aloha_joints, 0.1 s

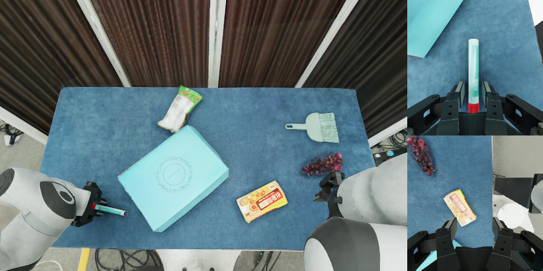R joints 0 -42 0 -155 0 112 44, 318 -247 310, -3 1 -100, -100 -2 3, 52. L joints 22 7 -4 -161 -37 158 107, 307 341 27, -3 -26 -96, -99 13 0, 28. Camera 256 -8 868, 36 4 -93, 9 -100 -1
[0.390, 0.129, -0.069, -2.814, -0.648, 2.751, 1.862, 0.33, 0.008, -0.725, -0.004, -2.699, 0.001, 1.948, 0.775, 0.61]

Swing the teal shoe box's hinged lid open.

[0.383, 0.066, -0.052, -2.834, -0.584, 2.719, 1.802, 0.32, 0.030, -0.673, -0.017, -2.683, 0.026, 1.978, 0.736, 0.13]
